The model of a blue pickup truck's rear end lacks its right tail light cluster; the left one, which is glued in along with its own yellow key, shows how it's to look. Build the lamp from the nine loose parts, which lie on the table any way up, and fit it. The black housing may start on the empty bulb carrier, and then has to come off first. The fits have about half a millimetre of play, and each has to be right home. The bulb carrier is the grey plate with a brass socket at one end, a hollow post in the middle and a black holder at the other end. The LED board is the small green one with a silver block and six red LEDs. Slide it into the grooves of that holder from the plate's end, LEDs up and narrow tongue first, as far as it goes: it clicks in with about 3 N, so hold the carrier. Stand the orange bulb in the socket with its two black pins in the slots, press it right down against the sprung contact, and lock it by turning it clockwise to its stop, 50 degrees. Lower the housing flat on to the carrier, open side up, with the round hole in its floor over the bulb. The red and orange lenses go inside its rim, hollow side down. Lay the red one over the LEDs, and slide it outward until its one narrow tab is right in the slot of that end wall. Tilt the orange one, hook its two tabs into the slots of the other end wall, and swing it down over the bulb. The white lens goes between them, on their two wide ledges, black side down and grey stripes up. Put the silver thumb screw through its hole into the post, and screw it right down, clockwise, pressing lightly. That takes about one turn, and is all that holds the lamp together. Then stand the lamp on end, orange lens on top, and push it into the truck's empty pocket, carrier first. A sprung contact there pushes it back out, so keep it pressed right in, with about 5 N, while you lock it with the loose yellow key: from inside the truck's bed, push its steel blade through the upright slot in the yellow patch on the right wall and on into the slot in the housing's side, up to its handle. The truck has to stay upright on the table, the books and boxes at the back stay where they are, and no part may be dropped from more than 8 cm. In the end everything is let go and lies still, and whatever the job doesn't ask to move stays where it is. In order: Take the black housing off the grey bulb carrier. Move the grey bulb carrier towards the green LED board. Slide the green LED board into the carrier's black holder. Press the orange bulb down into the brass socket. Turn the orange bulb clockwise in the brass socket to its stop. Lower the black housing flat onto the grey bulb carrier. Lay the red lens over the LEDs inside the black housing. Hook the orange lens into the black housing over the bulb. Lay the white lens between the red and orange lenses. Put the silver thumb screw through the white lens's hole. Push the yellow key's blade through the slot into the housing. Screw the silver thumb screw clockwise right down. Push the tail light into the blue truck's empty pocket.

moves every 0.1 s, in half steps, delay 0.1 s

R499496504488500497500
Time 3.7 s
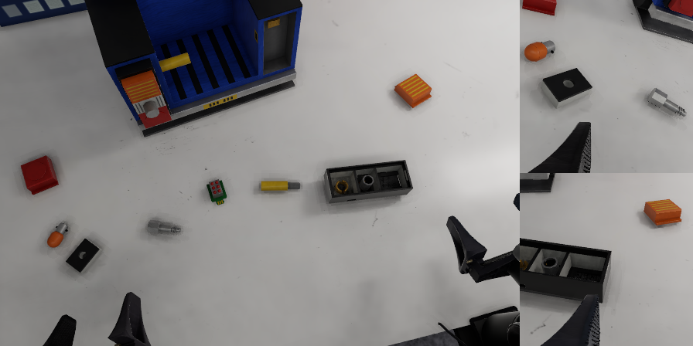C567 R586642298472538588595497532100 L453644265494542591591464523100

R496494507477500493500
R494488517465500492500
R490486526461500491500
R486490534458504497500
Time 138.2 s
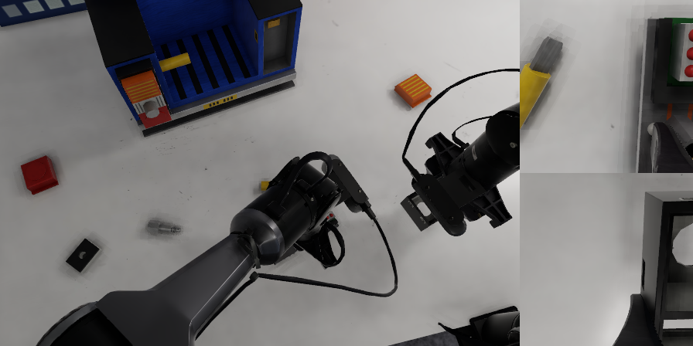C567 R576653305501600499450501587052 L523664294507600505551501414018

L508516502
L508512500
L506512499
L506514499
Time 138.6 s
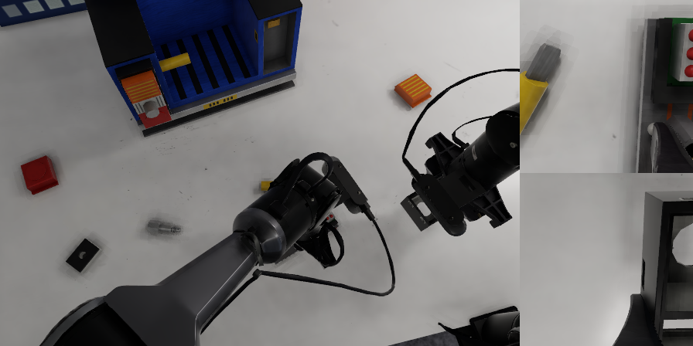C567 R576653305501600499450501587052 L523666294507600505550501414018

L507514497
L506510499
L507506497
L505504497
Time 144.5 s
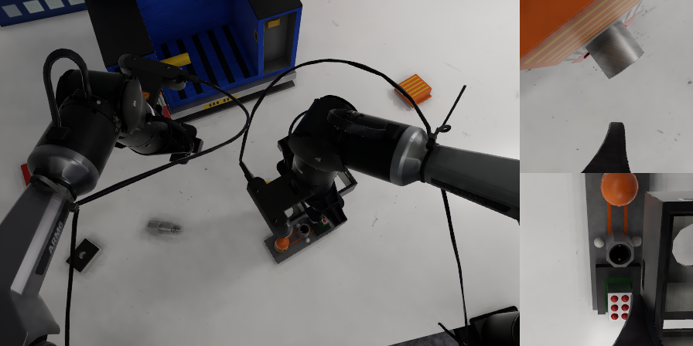C567 R520655304500600500450500586052 L467644325504597525597502476066

R479502485 L409500521506470501500
R493500492 L408502518506470501500
R497500493 L437502515504478501500
R497500493 L436506510504478501500
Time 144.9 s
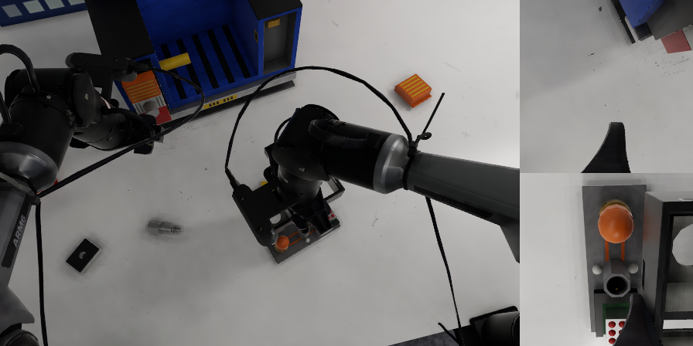C567 R518656303500600500450500586052 L453644327500596526600502492066

R497500493 L428508509504476501500
R497500493 L414510508504472501500
R497500495 L437510508504478501500
L438512505502478502500
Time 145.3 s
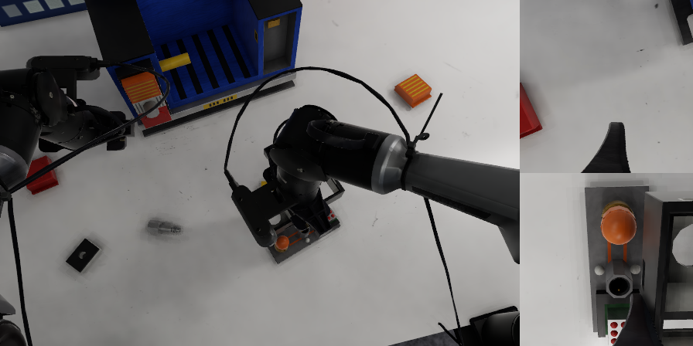C567 R518656303501600499450501586052 L442645327497596526600501506066

L430514501502476502500
L416516498502472502500
L434512502502480502500
L435514498502480500500
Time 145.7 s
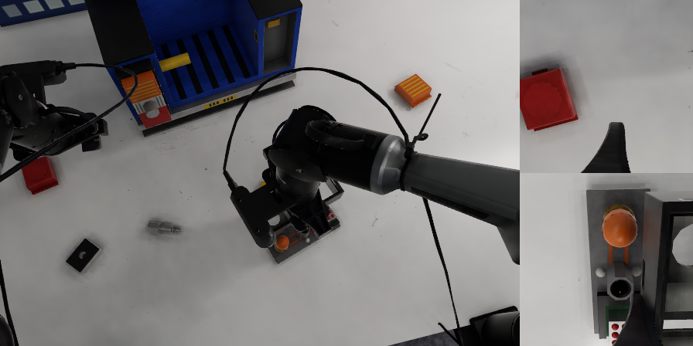C567 R518656302501600499450501586052 L431647326494597524598501518066

L431518495502478500500
L430518493502476500500
L438518492502478500500
L450516493500482500500
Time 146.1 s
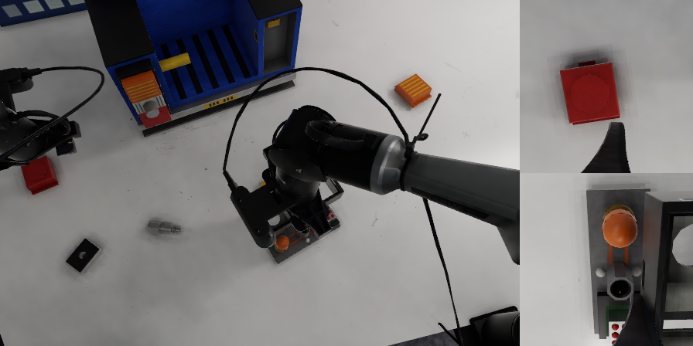C567 R518656302501600499450501586052 L421649324492597523596501529066

L459516493500486500500
L464514494500488502500
L470510495502490502500
L474510498502490502500
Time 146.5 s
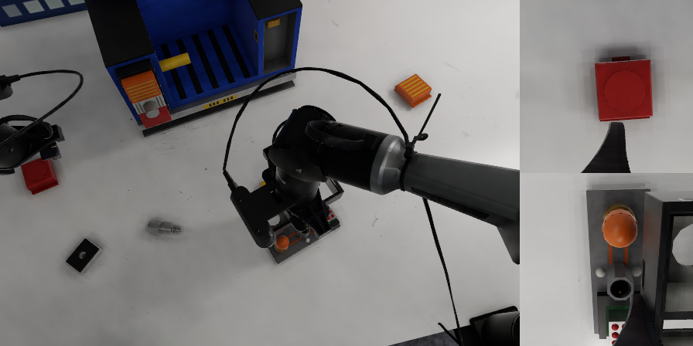C567 R518656302501600499450501586052 L416651322491597521594501535066

L476510499502492500500
L478510497502492500500
L478510499502492502500
L478510499502494502500
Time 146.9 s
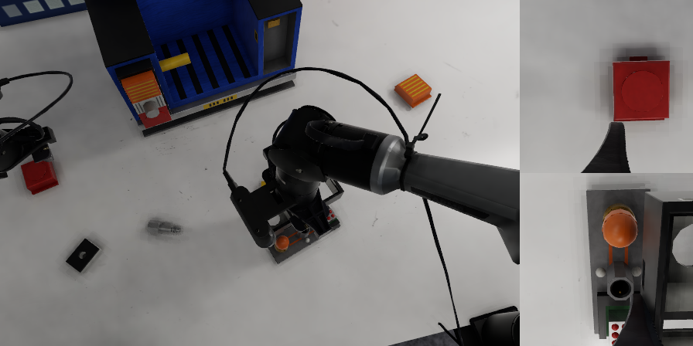C567 R518656302501600499450501586052 L413652321491597521592501539066

L484510500
L487506501
L493504503
L493504503
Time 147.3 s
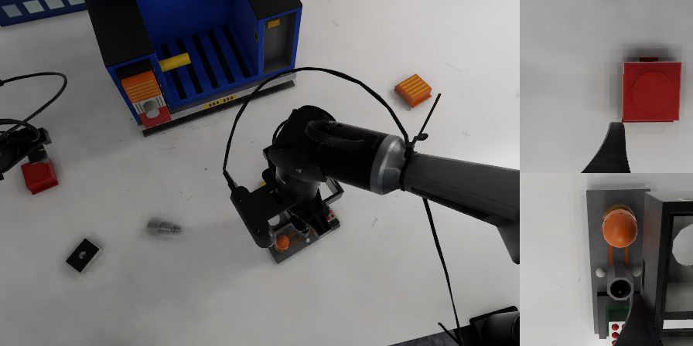C567 R518656302501600499450501586052 L412653321490597520592501540066

L493504503
L493504503
L495504503
L498504500
L498504500
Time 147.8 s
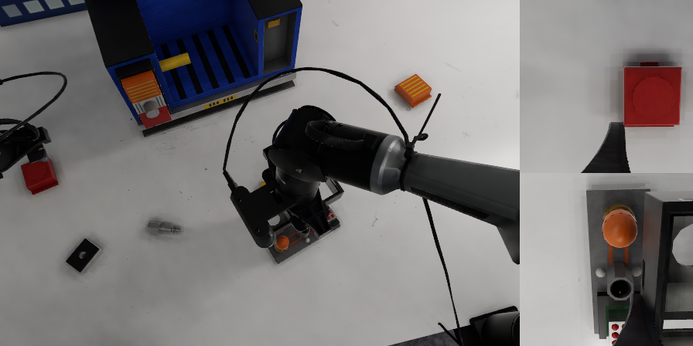C567 R518656302501600499450501586052 L411653321490597522591501541066

hold
hold
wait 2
R509498486
R514498474502498500490
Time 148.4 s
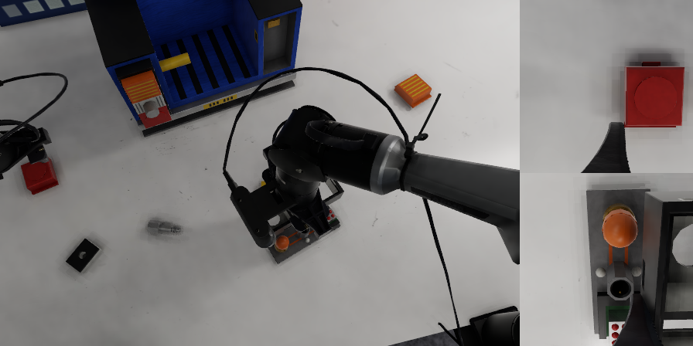C567 R518656302501600499450502586052 L411653321490597521591501541066

R518496467
R511496478
R509498486
R508502490
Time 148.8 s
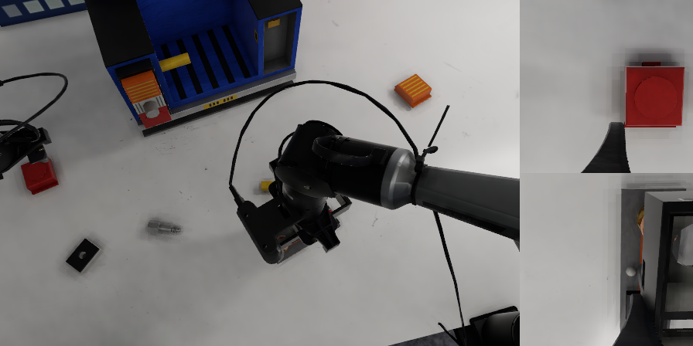C567 R521656297503600498449503586052 L411653321490597521591501541066

R508504490504500501490
R507504489
R504504493
R502506498
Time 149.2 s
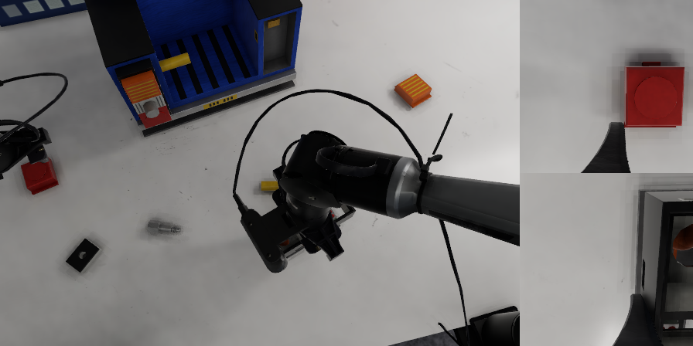C567 R522657294504600498449504586052 L411653321490597521591501541066

R500510502
R499508504
R499504504
R501502504
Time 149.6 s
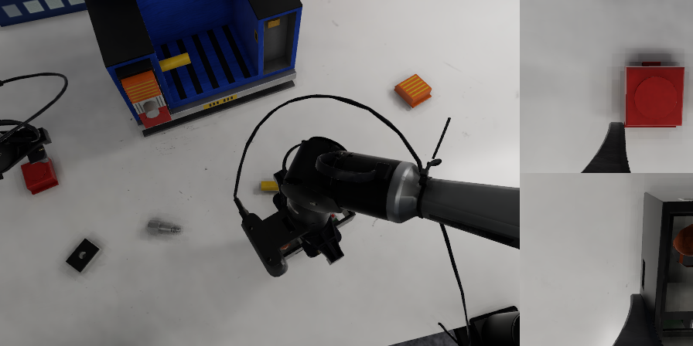C567 R522658294503600498450503586052 L411653321490597521591501541066

R501502504
R501500504
R499498504
R500496502
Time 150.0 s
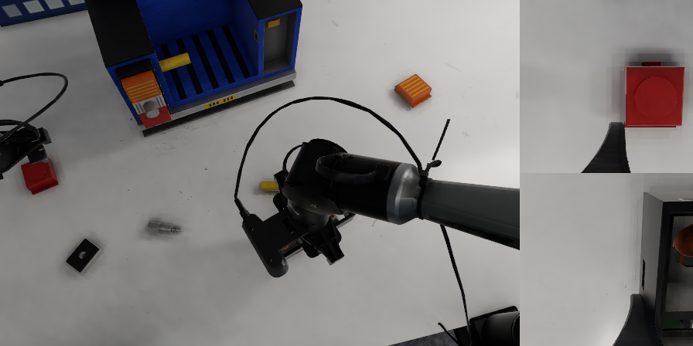C567 R522658294503600499449502586052 L411653321490597521591501541066

hold
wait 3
R502506500498502500490
R502512500
R502516502496502499490
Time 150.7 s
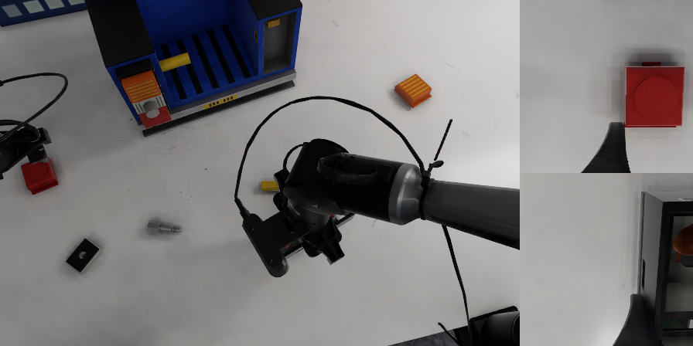C567 R522658294502600500449502586052 L411653321490597521591501541066

R502520502
R502524502
R502522502
R502524502
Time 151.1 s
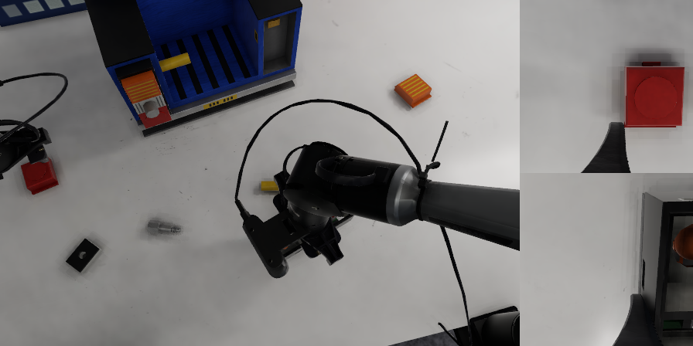C567 R522660294502600500449501586052 L411653321490597521591501541066

R502524502
R503522503
R504524501
R503524503
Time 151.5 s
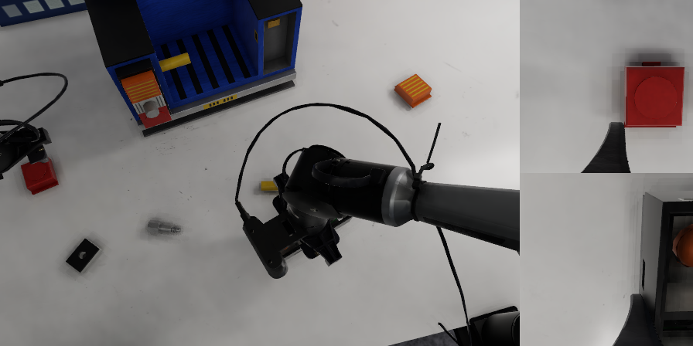C567 R522662294502600500449501586052 L411653321490597521591501541066

R503524503
R503524503
R503524503
R504522501
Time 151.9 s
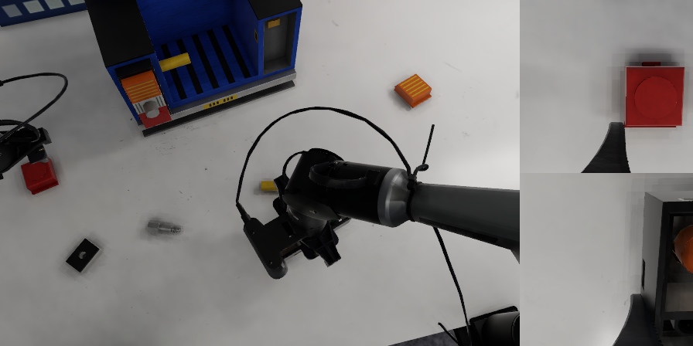C567 R522665294502600500449501586052 L411653321490597521591501541066

R504524501
R503526503
R503524503
R502522500
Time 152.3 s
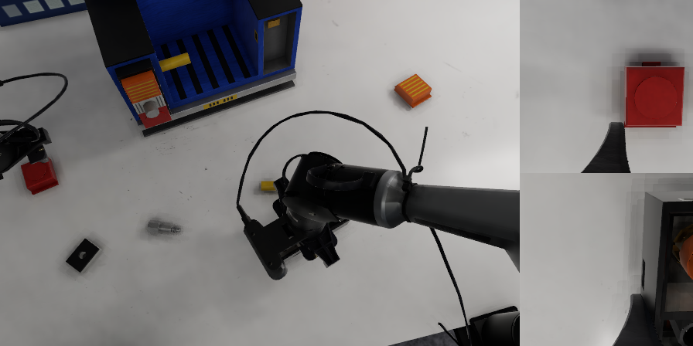C567 R522667295502600499449501586052 L411653321490597521591501541066

R500518500498502500490
R500516500
R500512500
R502510500
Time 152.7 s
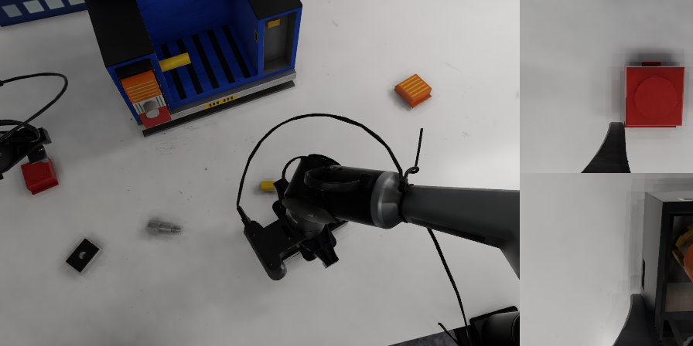C567 R522668295501600500449501586052 L411653321490597521591501541066

R502510500
R500510498
R500508500
R502506500
R502506500
R502506500
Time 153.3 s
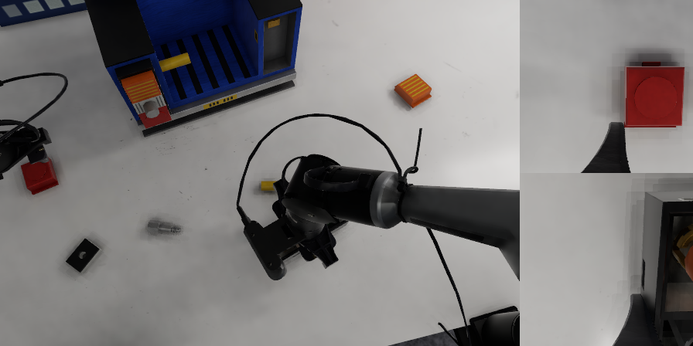C567 R522669295501600499450501586052 L411653321490597521591501541066

R500500500
hold
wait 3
L498524502498498500500
L495544503
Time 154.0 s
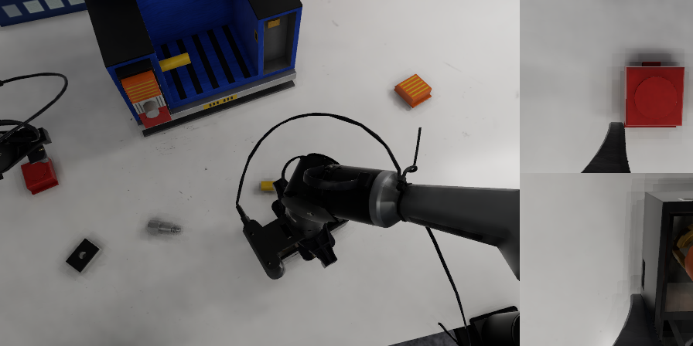C567 R521669295501600499450501587052 L411653321490597521591501541066

L495546505
L495546503498498500500
L495538503
L497534503
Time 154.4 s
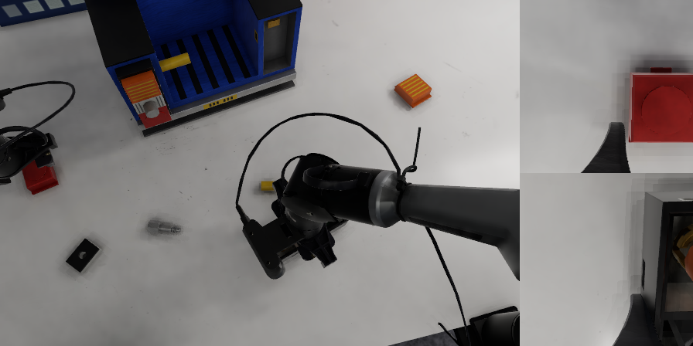C567 R521669295501600499450501587052 L410660322490597520591501542066

L497530503
L498524502
L498516500
L500514500
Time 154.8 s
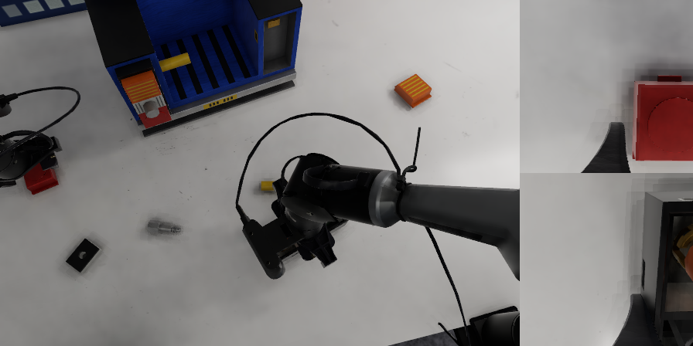C567 R521669295501600499450501587052 L410665323489597520591501542066

L500516502
L497518503
L497518503
L499512504
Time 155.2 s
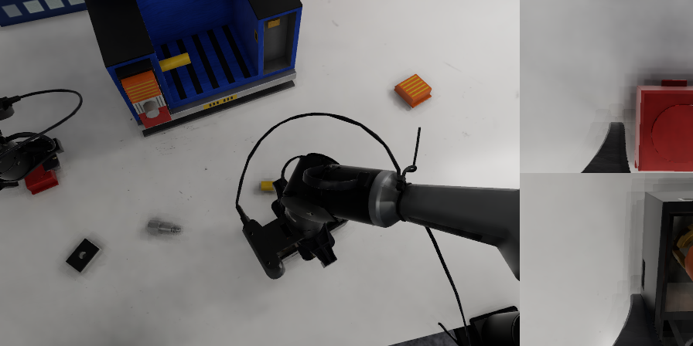C567 R521669295501600499450501587052 L409667323490598520591501542066

L500504502
hold
hold
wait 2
L500498502502500500469
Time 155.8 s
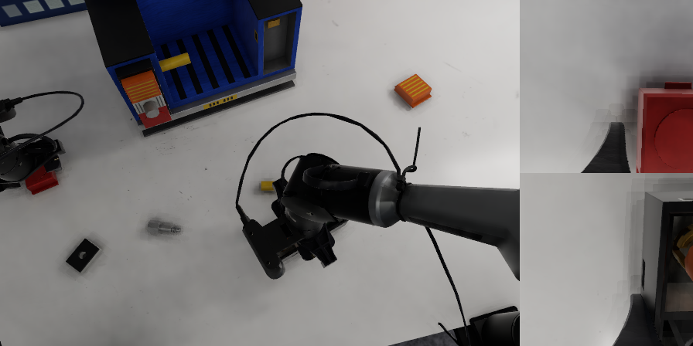C567 R521669295501600499450501587052 L409668323490598519591501542066

L500500502502500500469
L500500500500500500482
L500500498500500500490
L500500498500500500490
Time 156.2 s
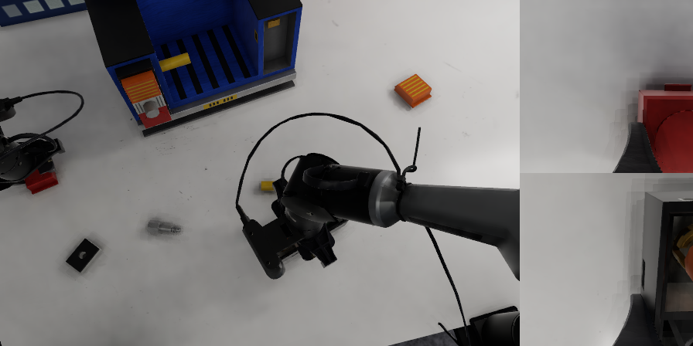C567 R521669295501600499450501587052 L409668324489597520591501542045

L500500498498500500490
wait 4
L504470499500500500490
L506440499502502500490
L506428501
L523420505505508503490
L541424507507514504490
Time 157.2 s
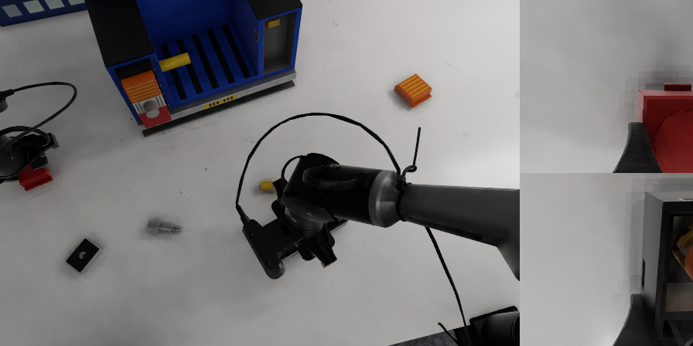C567 R521669295501600499450501587052 L409660323489597520591501542045

L555424510507518504490
R500500500500500502517 L565430510509522504490
R500500500500500502517 L572436508511524507490
R500500500502500500512 L576438507511526507490
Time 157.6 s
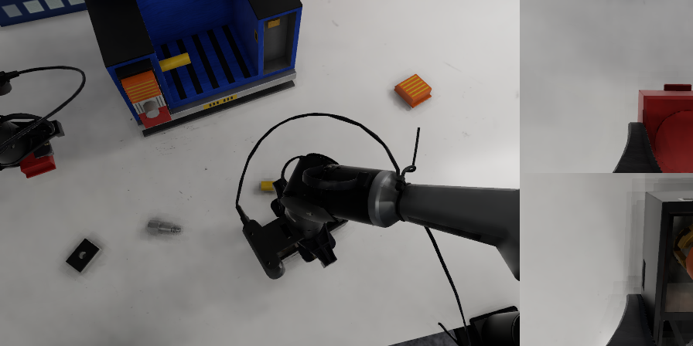C567 R521669295502600499450502587062 L417650325489596525594502535045

R498496502 L557460502507520504490
R498496502 L556462498507520504490
R498496502 L563460494507522504490
R498496502 L575452494509526506490
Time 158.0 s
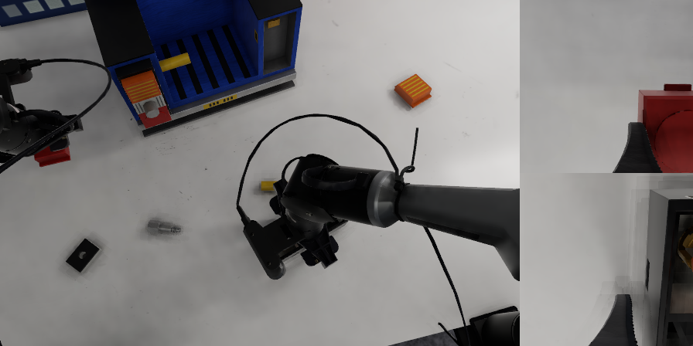C567 R522669294502600498450502587068 L428641325490594532597503523045

R496496501 L558462497507520504490
R496472501 L561466495507522504490
R496450501501500504500 L568468490507524504490
R495434503 L581466487507528506490
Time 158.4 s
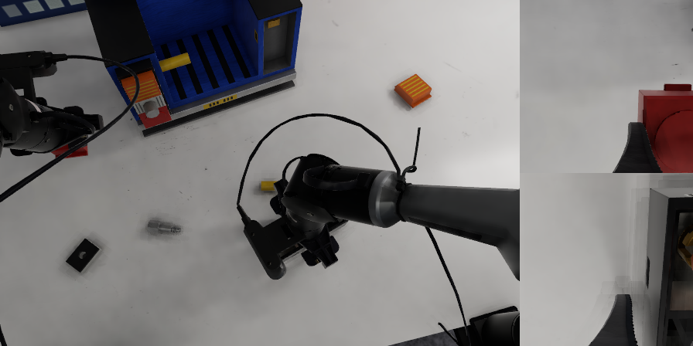C567 R522667295501600499450502587068 L438635325492593537599504512045

R493446503 L563472492507522504490
R499454512501506504500 L563476492505524503490
R505458524499514506500 L572478489505526503490
R507456532499518506500 L585476488507532506490
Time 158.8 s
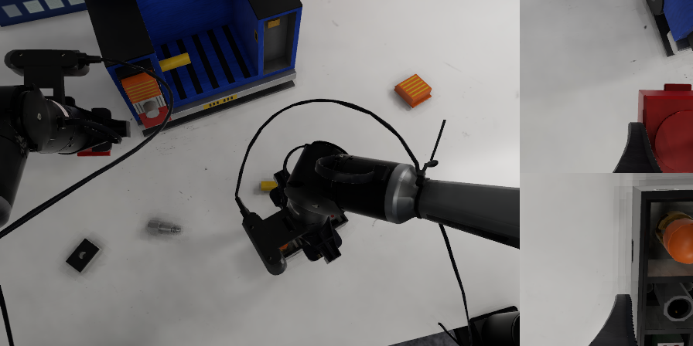C567 R522659296500600500452500588068 L449631324496591541600505499045

R505464526499516506500 L564480490505524503490
R508480530499520506500 L564484490505524503490
R512492539496524507500 L572486487505528503490
R513498550496530509500 L585488484505532505490
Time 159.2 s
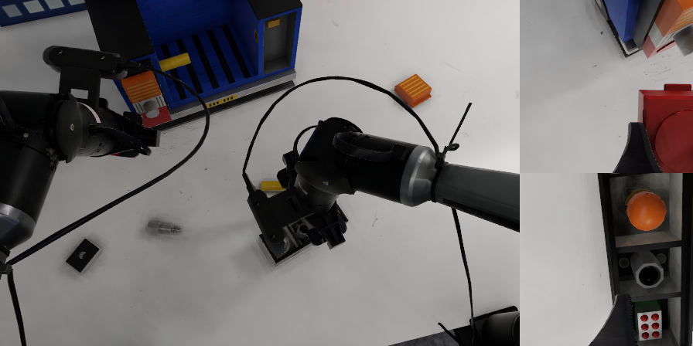C567 R524656302497600500461499592068 L461629322500590543599507486045

R515498554498532510500 L592490484505534505490
R514498556499532512500 L590492483503534505490
R512500558499532512500 L588494483503534505490
R514500558499532512500 L588498481503534505490
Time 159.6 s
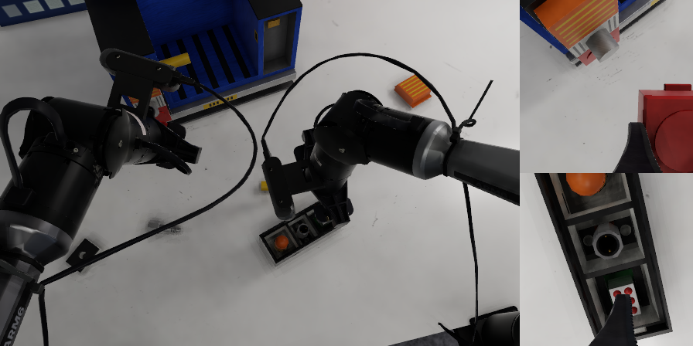C567 R528656310493600499478499597068 L475628319506590543594509468045

R516500557499532512500 L589500479503534505490
R518500557501532513500 L589502477501534504490
R518500557501532513500 L589508477501534504490
R520500558501532513500 L589514477499534504490
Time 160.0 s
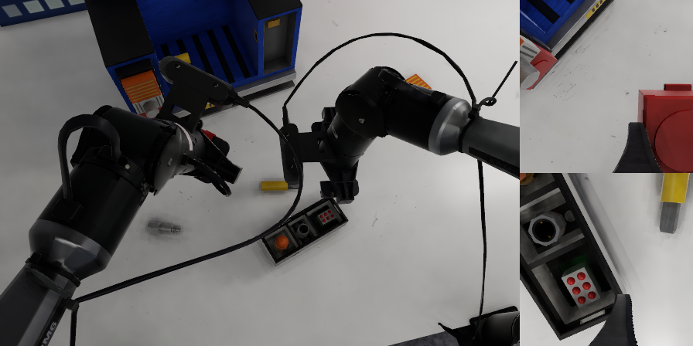C567 R532656318489599501493498600068 L488628315511590542588511453045

R524500557501532513500 L589520479499534506490
R514502540500522508500 L562514487499524504490
R516502538500522508500 L562516487499522504490
R521502542500524508500 L567522484499524506490
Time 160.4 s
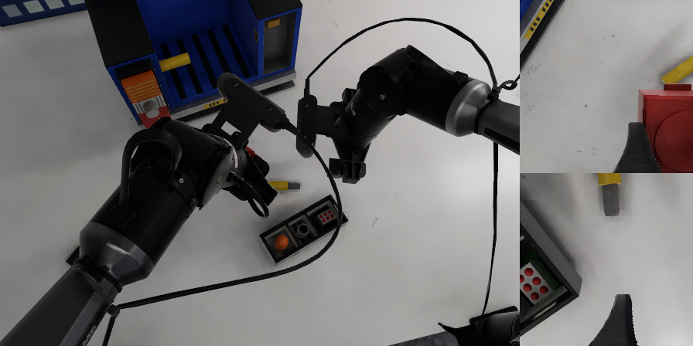C567 R536656325485599503508498600068 L500632311515591538579512440045

R528500551502530511500 L580530479499528506490
R519500541502524509500 L563524485499522504490
R521500542502524509500 L560526487499522506490
R525500543502526509500 L567530486499524506490
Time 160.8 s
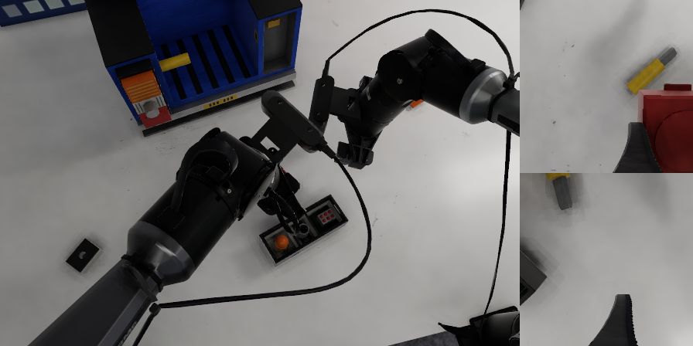C567 R541656332482598506521497598068 L510636308516593533571513431045

R534500551502530511500 L576538480497528505490
R524502540502522509500 L559530482497522503490
R526502539502522509500 L558532480497520503490
R532500542502526509500 L562534477497522505490
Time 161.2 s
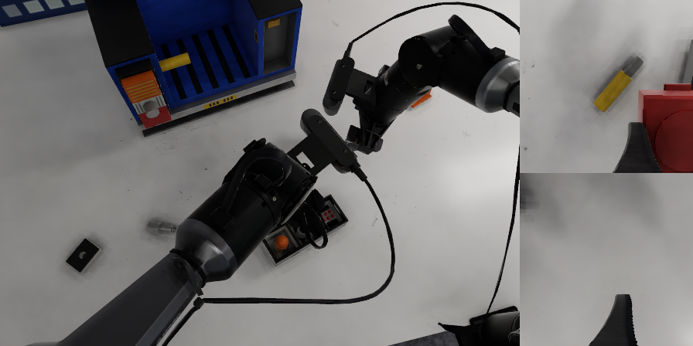C567 R546655338480597510535497594068 L519643304515595528560514421045

R541500548502530511500 L572542471497526505490
R529502537502522509500 L554532477499520504490
R536500543504526509500 L534538487500512502490
R546498549504532511500 L524546495502508500490
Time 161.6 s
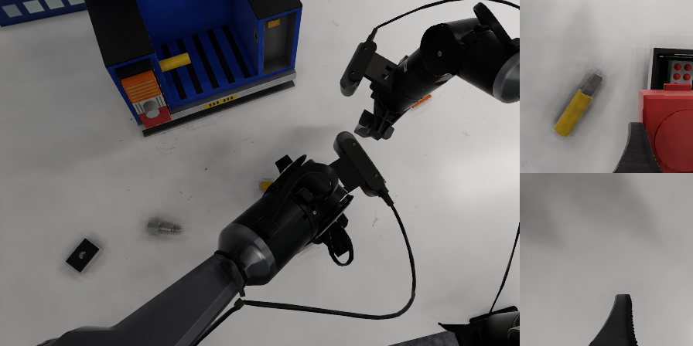C567 R552655344478597514546498589068 L527649300515596524552513416045

R545500545504530509500 L519544498502506498490
R551500546504532509500 L513538497
R557500549506534510500 L511530498
R552500542504530509500 L508522500
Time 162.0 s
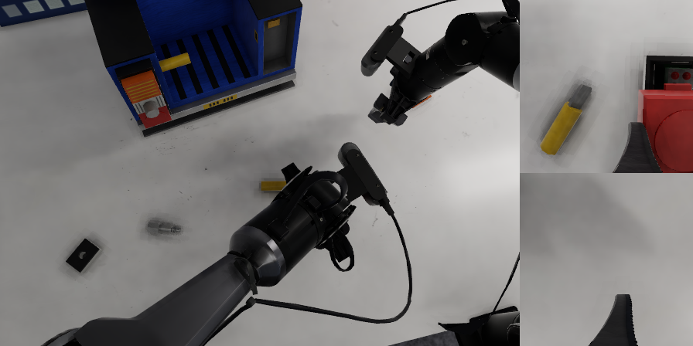C567 R561655350477595519560498580068 L528655299515596524550514415045

R556500541504532509500 L508514500
R553500536504530509500 L506508499
R551500536506528510500 L506506499
R539500529505522507500 L506504499
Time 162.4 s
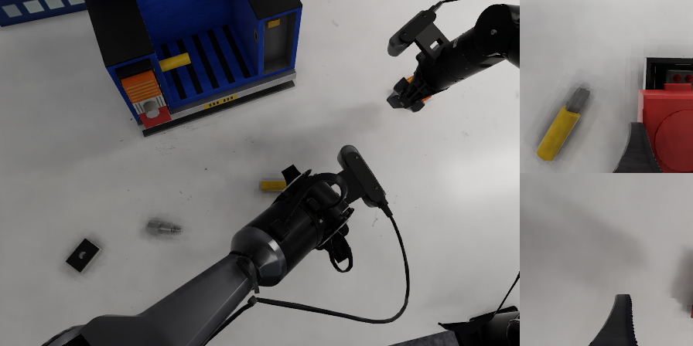C567 R570654356477594525573499569068 L529656299515596524550514414045

R532500523503518507500 L506504499
R528500521503516505500 L504504499
R526500520503514505500 L504504499
R522500519503512505500
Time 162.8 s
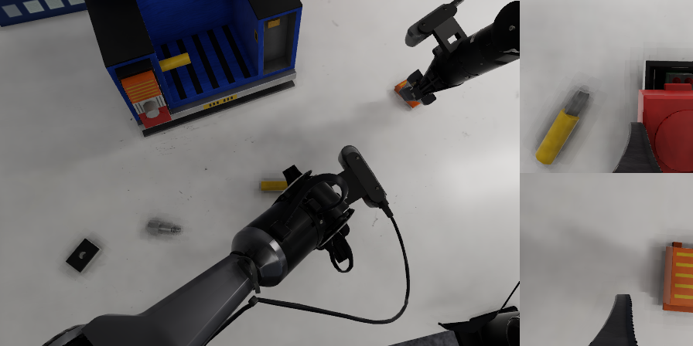C567 R576654359478593529579500561068 L529657300516596525550514414045

R519500516503512505500
R517500516503510505500
R517500516503510503500
R517500516503510503500
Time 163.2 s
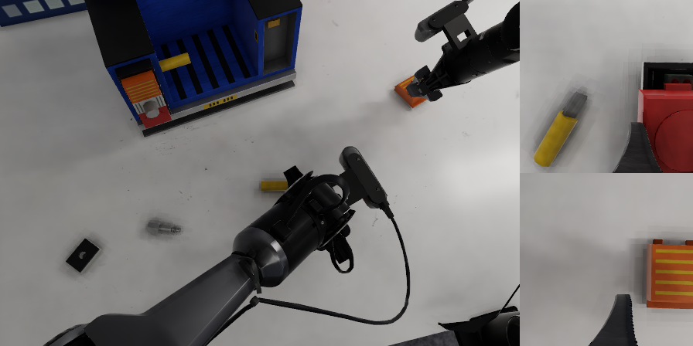C567 R579654360478593530582501557068 L529657299516596524550514414045

R513500515503508503500
R508500512503506503500
R504500511
R502500509
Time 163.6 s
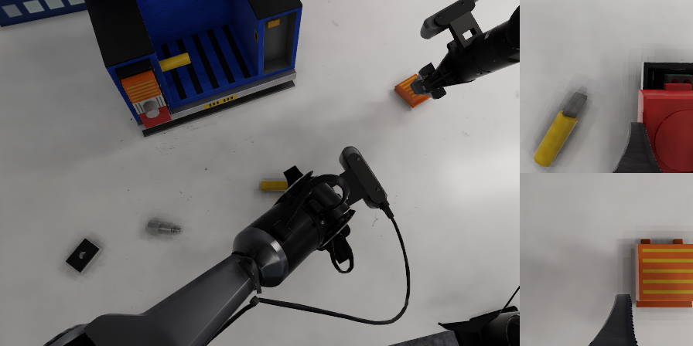C567 R581654361478592532583501555068 L529657299516596524550514414045

R500502508
R500502508
R501502506
R501500504
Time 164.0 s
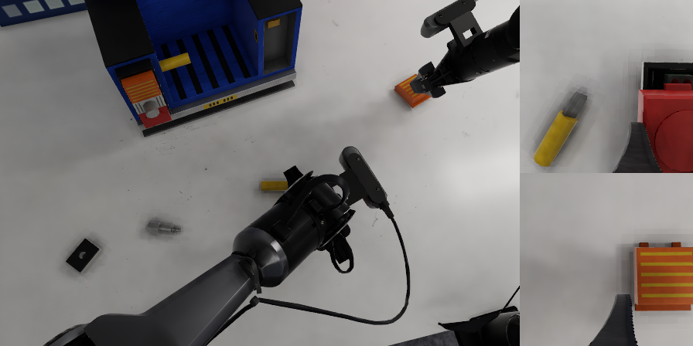C567 R581654362478592532584501555068 L529657299516596524550514414045

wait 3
L501498496500500502490
L504496493
L505498489499500504490
L503498488497500505490
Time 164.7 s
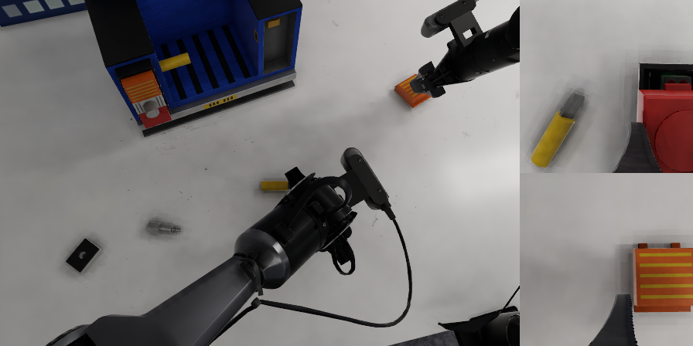C567 R581654362478592533584501554068 L530657299516596525550514414045

L502500490493500505490
L500500492491498502490
L499500496486500497490
L498502498481500492490
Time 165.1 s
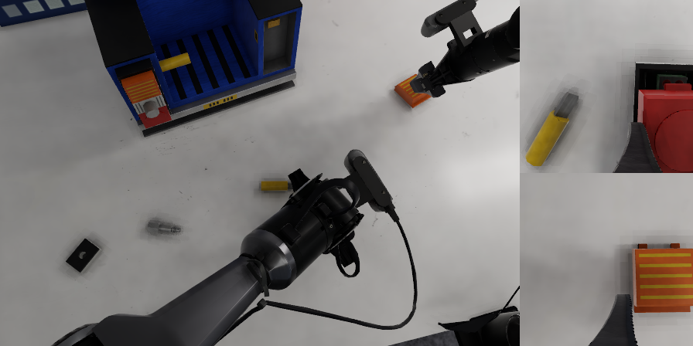C567 R581654362478592533584501554068 L531657298515596522550512414045

L502502498479502491490
L502502500481500492490
L504500501487500495490
L505500503492502498490
